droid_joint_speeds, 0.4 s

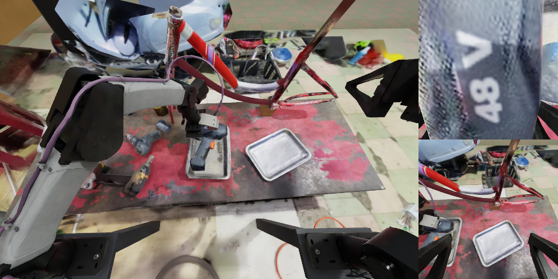R joints 22 52 58 -45 18 13, 276 -292 488, 81 0 -59, 0 -100 1, 90. L joints -34 157 120 -47 11 63, 416 31 108, -2 -22 -97, -99 13 -1, 85. Camera 103 -2 641, 44 -1 -90, -2 -100 1

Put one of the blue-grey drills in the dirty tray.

[0.00, 0.00, 0.00, 0.00, 0.00, 0.00, 0.00, 0.00, 0.24, -0.03, 0.11, -0.09, 0.01, 0.50]
